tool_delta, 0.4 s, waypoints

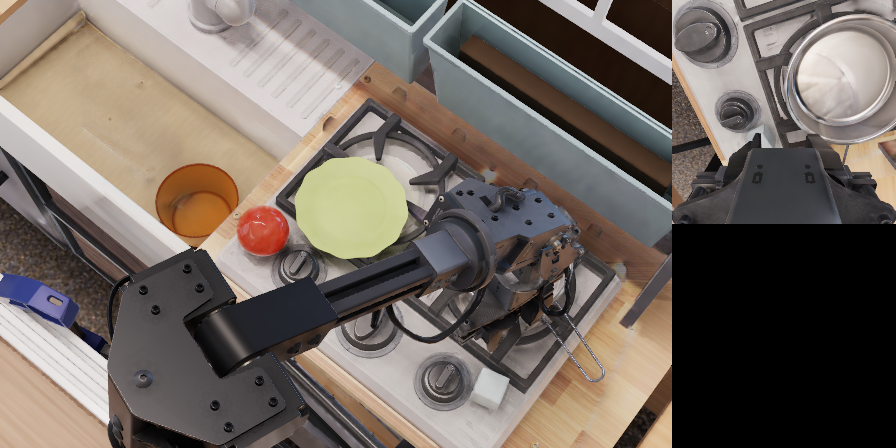R 133 773 257, 1 100 -8, 82 4 57, 36. Camera 848, 0 92 40, 100 0 0

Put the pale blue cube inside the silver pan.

R479484507507495591499
